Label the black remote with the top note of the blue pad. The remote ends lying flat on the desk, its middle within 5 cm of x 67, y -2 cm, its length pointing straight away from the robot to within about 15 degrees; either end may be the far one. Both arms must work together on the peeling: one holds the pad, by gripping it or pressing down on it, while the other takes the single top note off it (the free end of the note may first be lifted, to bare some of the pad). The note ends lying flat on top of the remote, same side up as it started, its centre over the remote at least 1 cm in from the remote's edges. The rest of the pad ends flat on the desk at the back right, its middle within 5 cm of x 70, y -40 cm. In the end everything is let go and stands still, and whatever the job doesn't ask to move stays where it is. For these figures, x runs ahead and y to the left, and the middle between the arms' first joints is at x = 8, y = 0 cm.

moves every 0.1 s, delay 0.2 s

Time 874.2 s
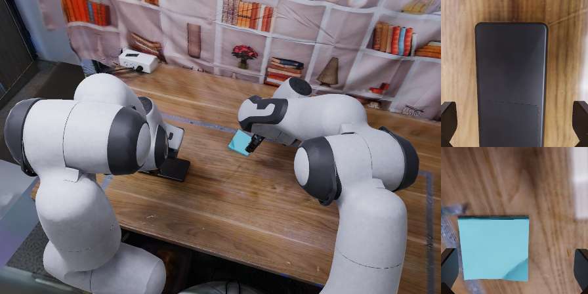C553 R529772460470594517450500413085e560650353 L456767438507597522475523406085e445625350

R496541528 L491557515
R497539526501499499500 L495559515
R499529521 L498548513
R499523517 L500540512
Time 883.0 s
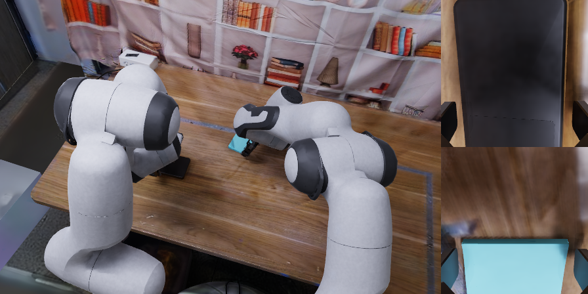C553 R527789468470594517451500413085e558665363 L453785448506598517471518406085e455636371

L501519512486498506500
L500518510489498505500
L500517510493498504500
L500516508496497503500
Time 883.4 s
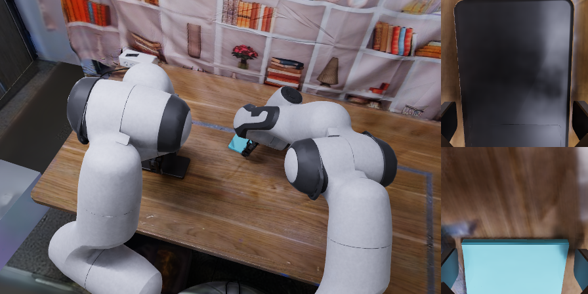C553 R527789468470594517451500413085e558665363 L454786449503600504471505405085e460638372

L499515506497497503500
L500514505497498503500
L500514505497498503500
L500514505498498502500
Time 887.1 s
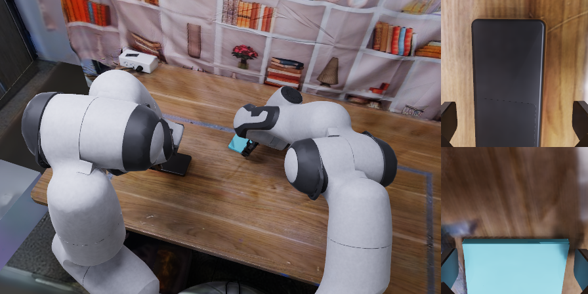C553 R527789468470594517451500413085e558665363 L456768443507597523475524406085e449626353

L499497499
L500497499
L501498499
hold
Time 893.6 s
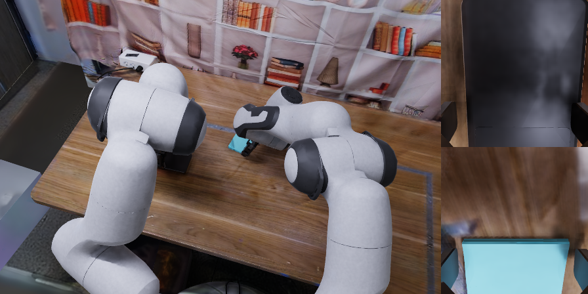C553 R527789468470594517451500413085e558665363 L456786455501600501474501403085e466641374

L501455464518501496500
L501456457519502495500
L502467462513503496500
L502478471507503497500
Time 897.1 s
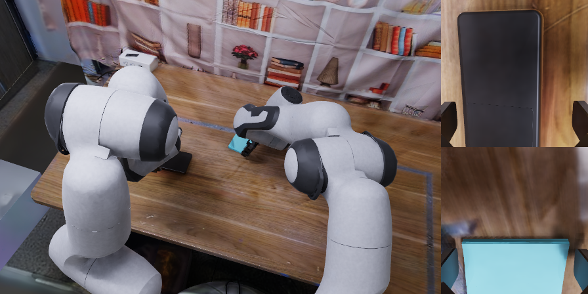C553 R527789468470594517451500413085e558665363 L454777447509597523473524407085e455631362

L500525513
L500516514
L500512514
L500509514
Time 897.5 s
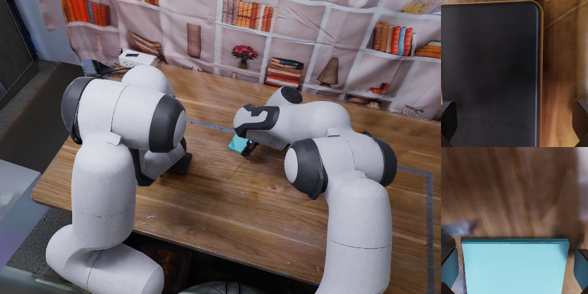C553 R527789468470594517451500413085e558665363 L454785448508597521473523406085e457636371

L501509514
L501509516499498502500
L502510517498498502500
L502511517497498502500
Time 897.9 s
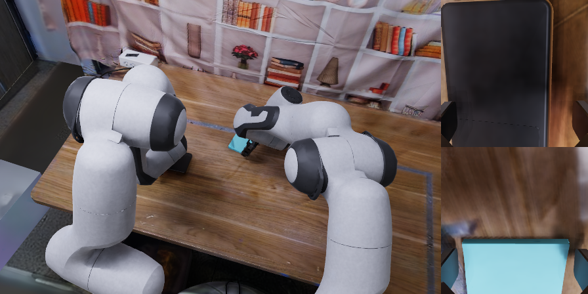C553 R527789468470594517451500413085e558665363 L455786450508597522473523407085e457637372

L502512515494498503500
L502513513491498504500
L502514512488498505500
L502514513488498506500
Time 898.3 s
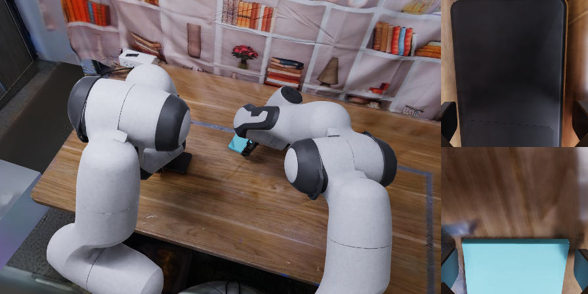C553 R527789468470594517451500413085e558665363 L455786452508598518473519406085e459639373

L501513513488498507500
L500512513488498507500
L500511511492498506500
L499510511496498505500
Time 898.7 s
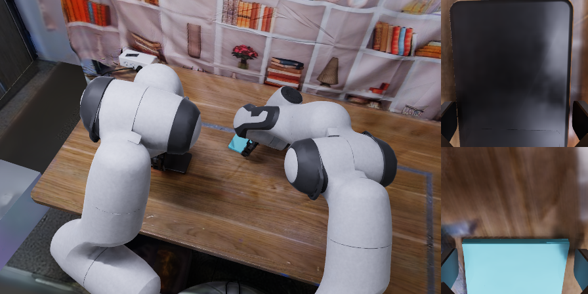C553 R527789468470594517451500413085e558665363 L456788453505600505472506404085e464641374

L499509509498498504500
L499508507499498504500
L499507507499498504500
L499506507500498504500
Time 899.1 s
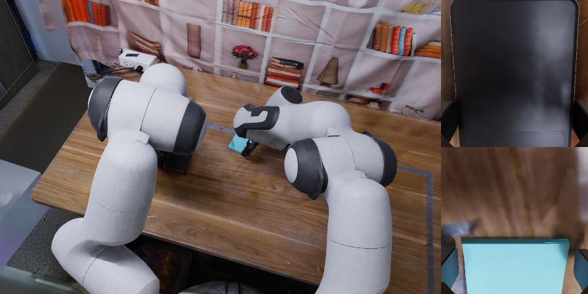C553 R527789468470594517451500413085e558665363 L456789454503600500472501404085e467643375

L500506506500499503500
L500505505
L500503503
L499501502
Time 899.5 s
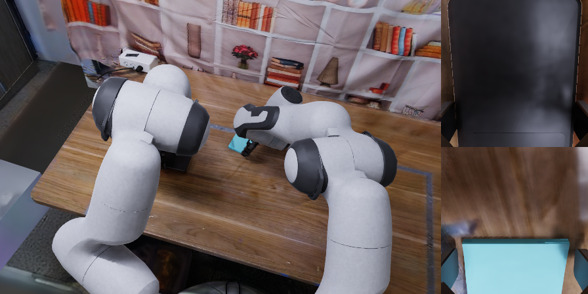C553 R527789468470594517451500413085e558665363 L456790455501600500473500404085e468644376

hold
L499498499
L500498499
L500498498
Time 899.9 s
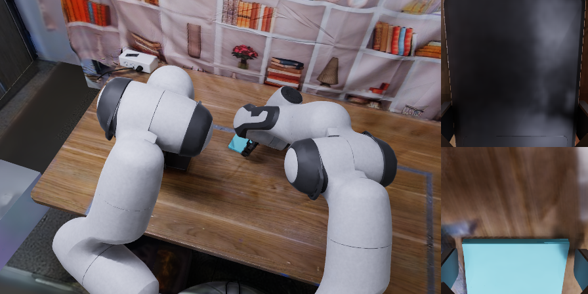C553 R527789468470594517451500413085e558665363 L456791456499600500474500404085e469645377

L501498498
L501498498
L501498498
L501498498
L501498498
L501498498
L501498498
L501498498
L501498498
L501498498
L501498498
R500500500500500500460 L501498498500500499460
R500500500500500500460 L501498499500500499460
R500500500500500500460 L501499499500500499460
R500501500500500500460 L500501499500500500460
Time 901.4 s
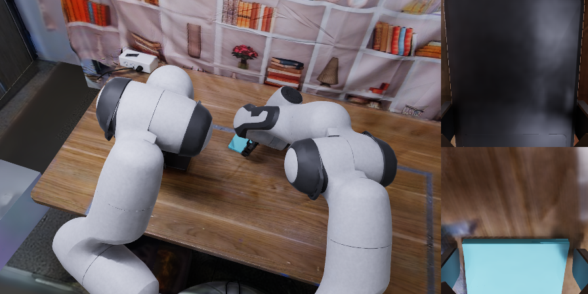C553 R527789468470594517451500413078e558665363 L456790456500600500474500404083e469645377

R500502499500500500460 L500501500500500500460
R500502499500500500460
L500500502
L500500502
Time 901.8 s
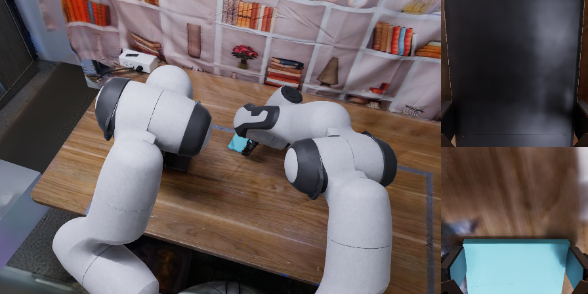C553 R527789468470594517451500413072e558665363 L456790455500600500474500404083e469644376

L500500502
L500500502
L500500502
L500500502
L500500502
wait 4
R501486500 L501485501
R501471499 L502470501
R512464494500499500490 L513466500500493500490
R523458488500498500490 L524468496499487499490
R536465479499496500490 L534479491498483499490
R545475471498496500490 L538491488498482500490
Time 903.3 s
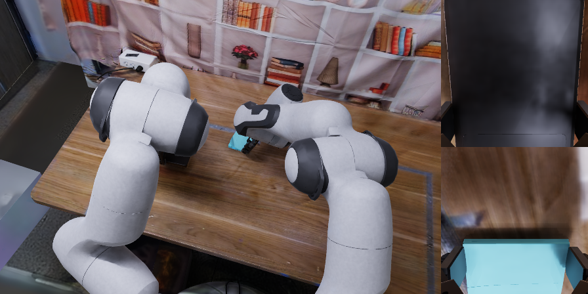C553 R527786469470594517451501413072e559663362 L457784458500600501476501403083e468642374

R549483466498496500490 L536499488498482501490
R547488465498496500490 L533503489498482501490
R544488465499495501490 L531503490498482501490
R540487466499495501490 L530503492498482501490
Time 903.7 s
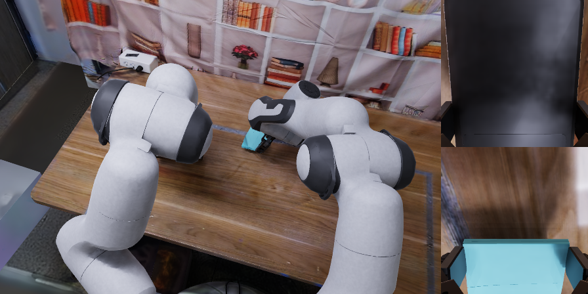C553 R540781465470594516455501411072e564657358 L469780457501600502493502400083e470640369

R540486467499495502490 L530503494498481501490
R540485467499495501490 L532504496498481501490
R540485468499495501490 L533504497498481501490
R540485468500496501490 L534505499498481502490
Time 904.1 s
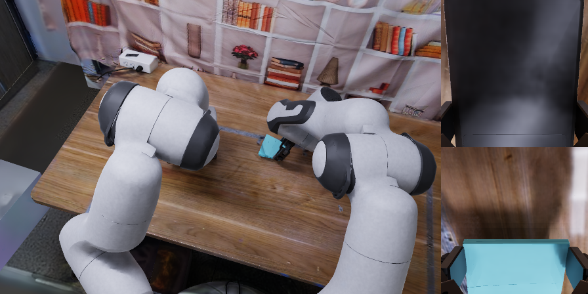C553 R554782457470594514459501409072e570654355 L479779454502600501511501401083e473640367

R539485468500496502490 L534507500498481502490
R539486468499495502490 L533508501498481502490
R539486468499495501490 L533510502499480502490
R539486469499495501490 L534511503499480502490
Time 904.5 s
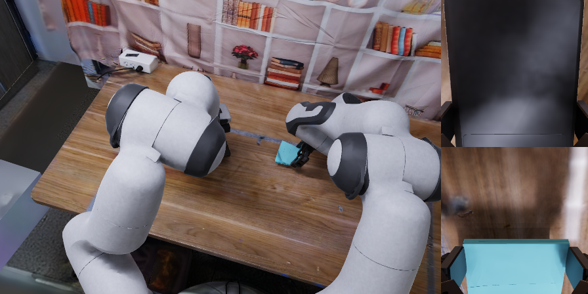C553 R567782450469594513462501407072e576651351 L489778452502600501528500404083e476640364

R538486469500495501490 L534511503499480502490
R539486469500495501490 L535510503499481502490
R539486469500496501490 L536510503499481502490
R539486469499496501490 L536510503499481502490
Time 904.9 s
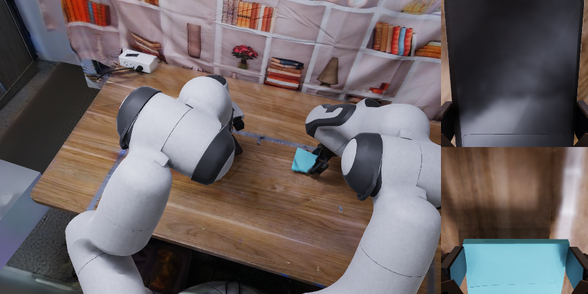C553 R580782443469594511467500406072e581649348 L499778452502600500546500411083e480642363

R526486476499497501490 L541510503499478502490
R513487482 L545510502499476502490
R503487488 L536510503500481502490
R497488490 L538510503500481502490
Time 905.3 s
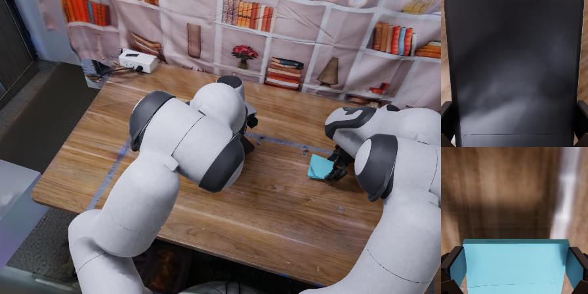C553 R592782437468594511470500405072e585648345 L510778451502600500562499422083e485644361

R496488491 L540511503500479502490
R497487491 L532510503499482502490
R498488492 L537510503499481502490
R499491494 L542510503500479501490
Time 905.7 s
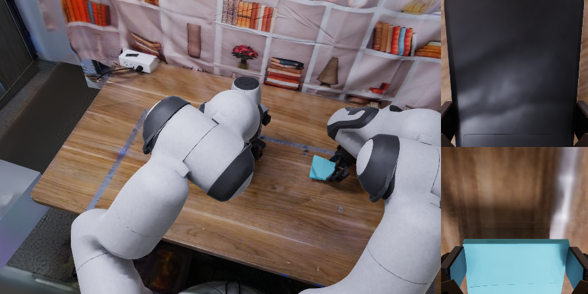C553 R592781436467594510470500404072e586647344 L521779450501600500576499435083e490647359

R500495496 L535509503500483501490
R501500498 L540509502500482501490
R502503500 L543510502500479502490
R502504501 L536509502500483502490
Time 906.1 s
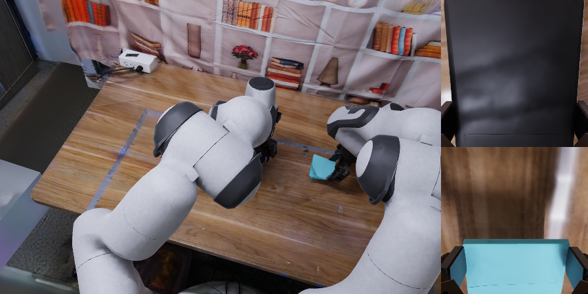C553 R591778434467594510471500404072e584644342 L531779450502600500587499450083e494651358

R502503502 L536514502500486502490
R501503503 L536520502500488501490
R500503503 L530525502500491501490
R500503503 L525529502500495501490
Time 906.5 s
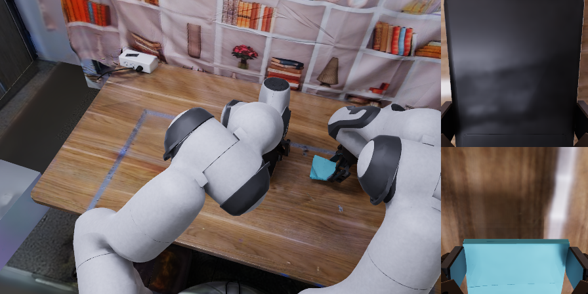C553 R591778434467594510471500404072e585644341 L541779449501600500594499465083e498655358

R501503503 L518528501500497501490
R501503503 L514526500
R502503503 L511521501
R502502503 L510517501
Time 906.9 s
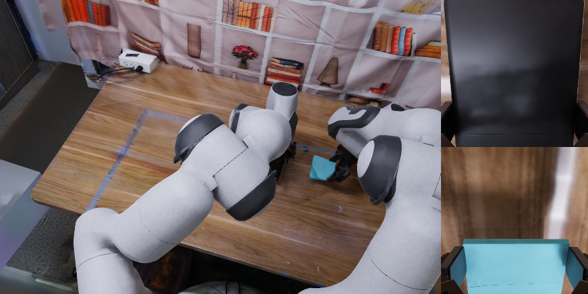C553 R591778434467594510471500404072e585644341 L546784449500600500595500469083e502660358

R502501504 L510513502
R502500504 L510511502
R502500503 L510510502500498499514
L510510502
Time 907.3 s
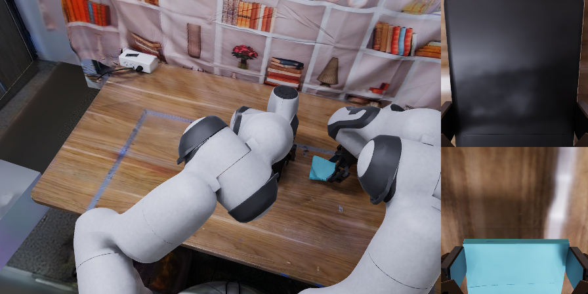C553 R591779434467594509471499404072e585645342 L546787449499600500595501470083e503662358

L509510501
L507510501
L504508501
L502507499
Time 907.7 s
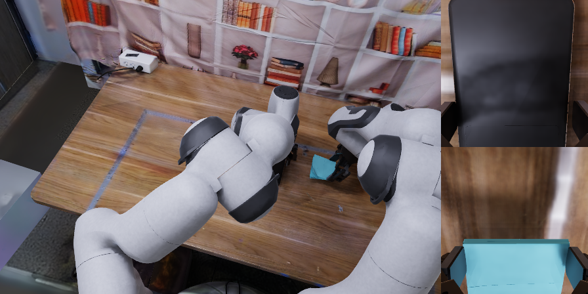C553 R592779435467594510471500404072e585645342 L547787449501600500596499471085e504663358

L500505499
L499502498
L499499498
L499498498
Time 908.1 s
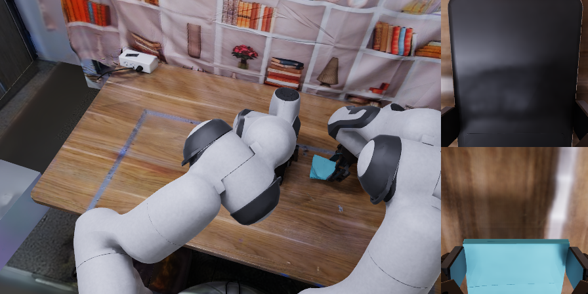C553 R592779435467594510471500404072e585645342 L549790450501600500596499471085e505665359

L499498498
L499498498
L499490499
L498481499
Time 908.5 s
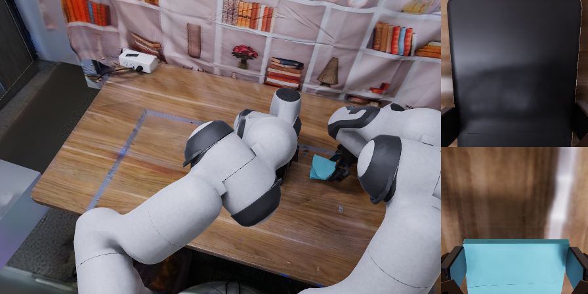C553 R592779435467594510471500404072e585645342 L549790450500600500596500471085e506665358

L499468499
L499457498
L512453493498500495500
L522453487497500490500
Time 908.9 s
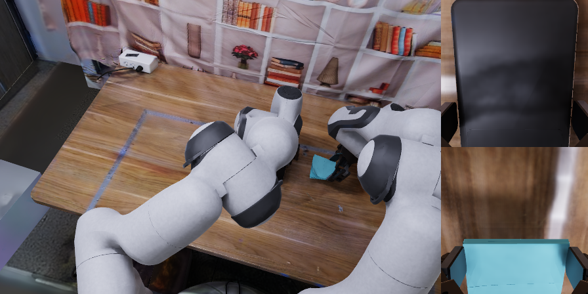C553 R592779435467594510471500404072e585645342 L549787450499600500596501471085e505664357

L523461486496500489500
L529467483495500486466
L533473481494500484466
L534475481494501483468
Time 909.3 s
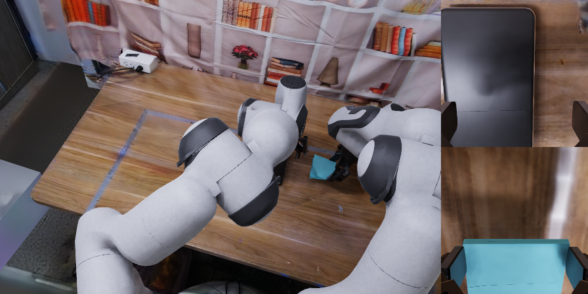C553 R592779435467594510471500404072e585645342 L555777449506600499596494471084e503660356

L525479487496502486483
L521478492497502487478
L519478495498502488481
L518478496498502489482
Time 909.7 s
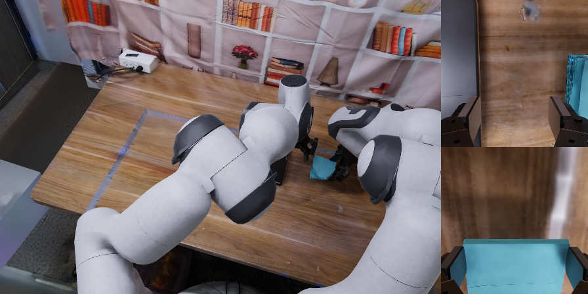C553 R592779435467594510471500404072e585645342 L565773443518598494594481473051e501657356

L516478497499502489500
L514479497499502490500
L511480498500502491500
L510481499500501492500
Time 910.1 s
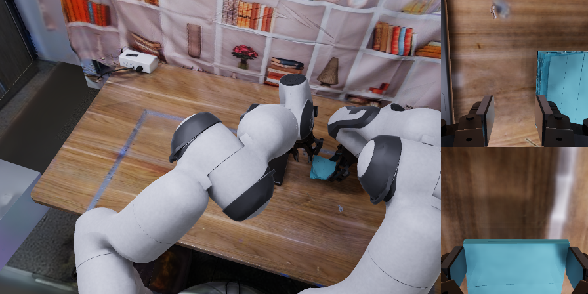C553 R592779435467594510471500404072e585645342 L570771441525596491593474474032e500656356

L509481499500501492500
L509481499500502492500
L508481499501502492500
L505482501501502494500
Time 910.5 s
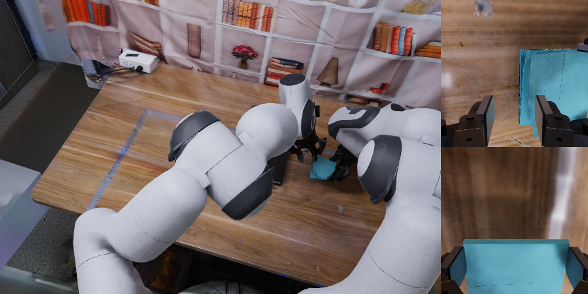C553 R592779435467594510471500404072e585645342 L573770440529595489592469475032e500656357

L503483501501502495500
L501484502501501495500
L501484502501501495500
L500484502501501495500
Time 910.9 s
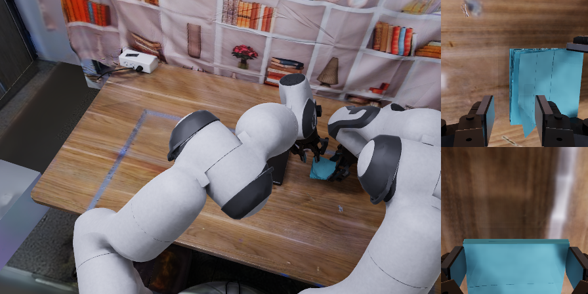C553 R592779435467594510471500404072e585645342 L575770439531595489591468474032e499655357

L500484502501502496500
L499485501501502496500
L497490499
L496496498
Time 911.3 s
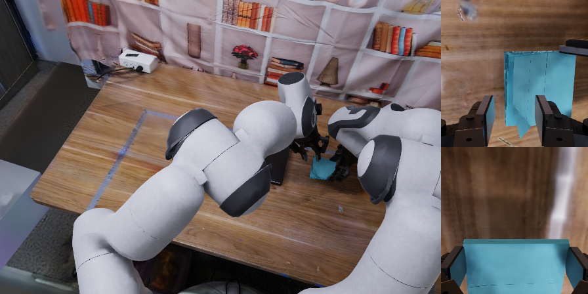C553 R592779435467594510471500404072e585645342 L576767440533594489590465474032e498655358

L495501496
L496504497
L498504498
L499503500
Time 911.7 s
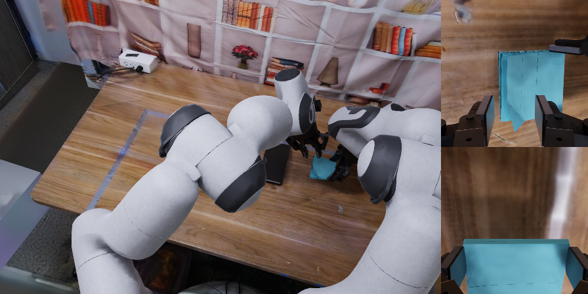C553 R592779435467594510471500404072e585645342 L575765440536593489589462473032e496652358

hold
hold
hold
hold
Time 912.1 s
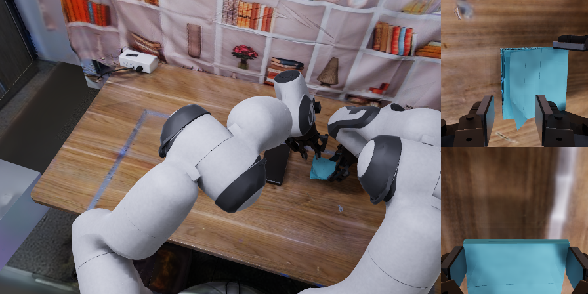C553 R592779435467594510471500404072e585645342 L575765439535593489589463473032e496652358

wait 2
L504510501
L506518501
L507521501
L508526502
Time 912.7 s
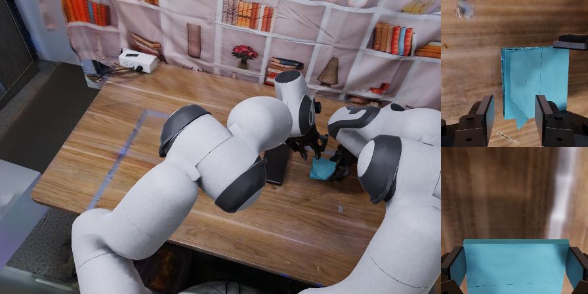C553 R592779435467594510471500404072e585645342 L575766439535593489589463472032e496652358

L509527503
L509525504
L510521505
L511517507
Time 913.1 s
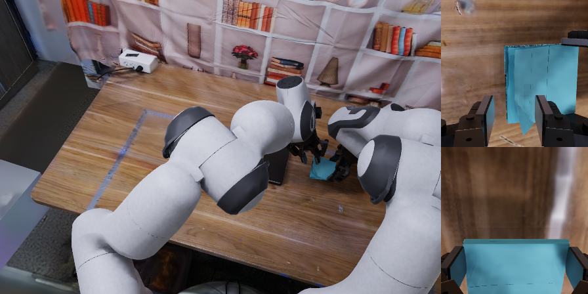C553 R592779435467594510471500404072e585645342 L575771438533594489589465472032e498654358

L511515507
L512514507499498497500
L512515507499498497500
L512516506499498497500
